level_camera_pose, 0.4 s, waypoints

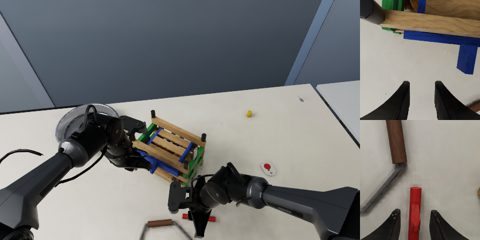R 35 701 241, -26 97 2, 8 0 100, 28. L -142 607 350, 13 97 21, 91 -3 -42, 27. Camera 746, 0 76 65, 100 0 0
R509675310474597502508500600028 L464652338513597521591497458027

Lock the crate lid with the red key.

R509675310475597502508500600000
